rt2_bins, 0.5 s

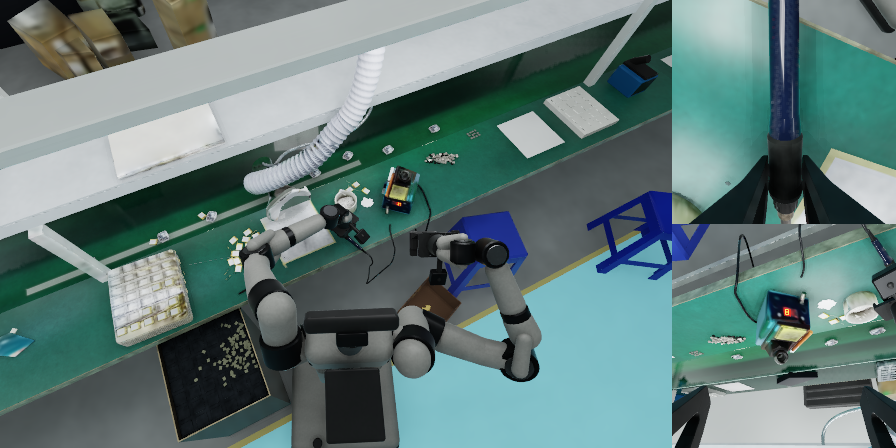R 280 -254 334, 58 0 -82, 2 100 1, 89. L 469 -24 35, 0 0 -100, -70 71 0, 20. Camera -169 36 1267, 48 -2 -87, -5 -100 0

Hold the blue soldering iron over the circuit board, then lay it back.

0 128 128 128 128 128 128 2 105 184 123 128 129 130 244
